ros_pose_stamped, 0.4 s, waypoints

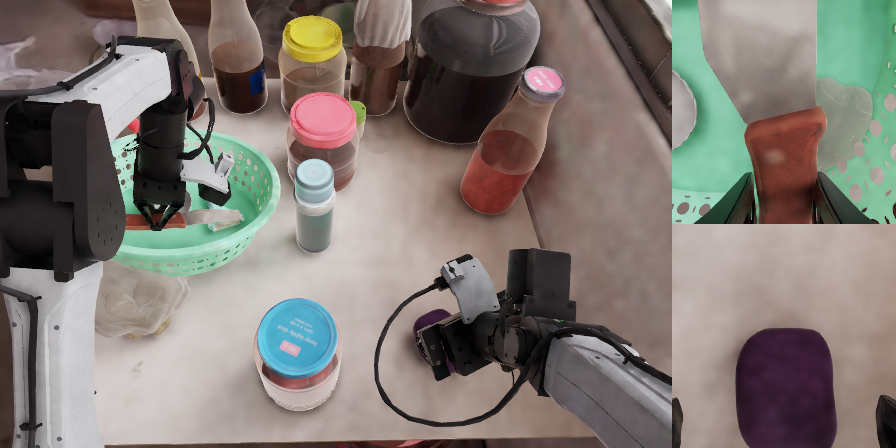R 230 -205 100, 43 22 -87, 42 -91 -2, 98. L 399 228 132, -26 26 -93, -95 -24 20, 30. Camera -1 -13 718, 55 -4 -83, -2 -100 4
right_pose: {position: {x: 0.2299, y: -0.2051, z: 0.1002}, orientation: {x: -0.946, y: -0.206, z: -0.243, w: 0.064}}
right_gripper: {position: 0.0976}
left_pose: {position: {x: 0.3993, y: 0.2285, z: 0.1322}, orientation: {x: -0.765, y: 0.617, z: 0.183, w: 0.019}}
left_gripper: {position: 0.0299}

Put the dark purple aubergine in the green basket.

right_pose: {position: {x: 0.2349, y: -0.2052, z: 0.0702}, orientation: {x: -0.946, y: -0.204, z: -0.245, w: 0.059}}
left_pose: {position: {x: 0.3994, y: 0.2335, z: 0.0822}, orientation: {x: -0.765, y: 0.618, z: 0.181, w: 0.017}}
left_gripper: {position: 0.0000}
